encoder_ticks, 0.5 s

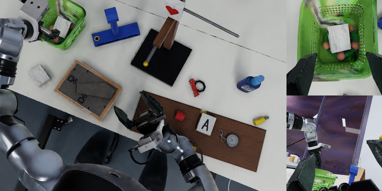R joints -30 -33 53 5 -15 -53 -29, 223 35 177, 29 75 59, 62 -62 48, 78. L joints -64 76 -37 30 -38 63 -41, 349 347 107, 53 -4 -85, -18 -98 -7, 65. Camera 133 -37 833, 18 7 -98, 37 -93 0
1708,1668,2654,2108,1880,1446,1718,78,1321,2913,1631,2390,1620,2762,1579,65

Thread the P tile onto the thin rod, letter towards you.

1708,1668,2654,2108,1880,1446,1718,78,1353,3056,1527,2243,1707,2583,1388,66
